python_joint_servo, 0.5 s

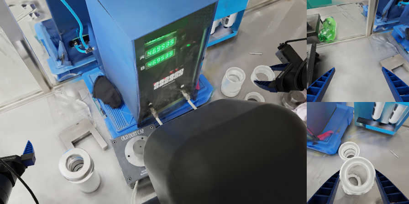R joints 20 -48 -41 -104 95 -69 47, 329 -491 147, 67 22 -71, 33 -94 2, 68. L joints -8 14 32 -126 -138 -82 -63, 444 321 171, 80 -21 -57, -25 -97 0, 102. Camera 15 81 955, 43 -22 -88, -45 -89 0
right.servo_j([0.356, -0.846, -0.723, -1.820, 1.651, -1.207, 0.818])
right.gripper.move(0.068)
left.servo_j([-0.133, 0.248, 0.562, -2.196, -2.410, -1.437, -1.103])
left.gripper.move(0.102)

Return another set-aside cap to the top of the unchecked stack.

right.servo_j([0.263, -0.876, -0.619, -1.827, 1.717, -1.183, 0.922])
right.gripper.move(0.027)
